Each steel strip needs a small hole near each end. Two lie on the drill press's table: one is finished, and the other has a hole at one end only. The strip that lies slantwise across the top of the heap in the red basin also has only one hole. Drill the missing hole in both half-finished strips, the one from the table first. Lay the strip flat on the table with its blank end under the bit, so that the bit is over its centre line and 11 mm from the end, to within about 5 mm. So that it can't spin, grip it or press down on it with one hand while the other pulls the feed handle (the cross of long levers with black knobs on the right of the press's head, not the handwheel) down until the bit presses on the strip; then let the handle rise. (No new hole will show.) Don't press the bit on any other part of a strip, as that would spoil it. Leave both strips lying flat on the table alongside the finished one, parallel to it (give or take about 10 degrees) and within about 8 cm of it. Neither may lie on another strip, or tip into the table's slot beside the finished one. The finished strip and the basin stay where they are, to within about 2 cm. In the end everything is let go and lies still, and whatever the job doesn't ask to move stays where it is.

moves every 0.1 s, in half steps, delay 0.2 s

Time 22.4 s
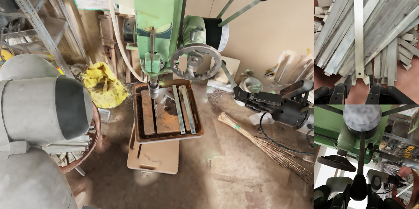C561 R562630329407493536503596526032e651587200 L403726349487599503445490583036e446571284

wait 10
L504520498
L508538499496500498500
L504550500
L495544508
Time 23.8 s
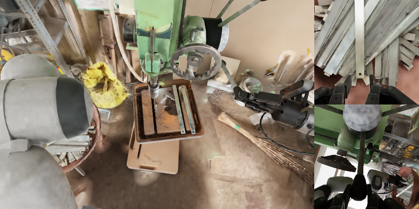C561 R562630329407493536503596526032e651587200 L404732348487599501445492583036e445574288

L494534504
L496530502
L500518504
L498514504
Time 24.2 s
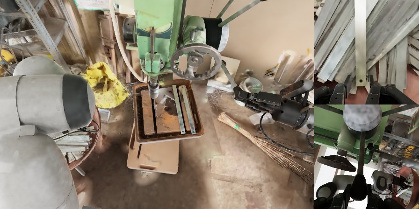C561 R562630329407493536503596526032e651587200 L403739348488599501444493583036e443579292

L498506502
L498506502
L498506502502500500463
L498506502502500500463
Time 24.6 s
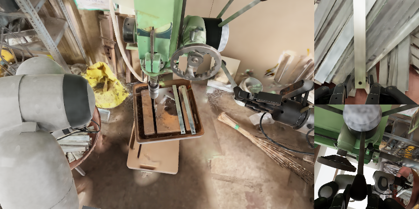C561 R562630329407493536503596526032e651587200 L403740348488599501444492583035e443581294

L500504500500502500467
L500502500498502500476
L498502500500500500480
L498502500500500500480
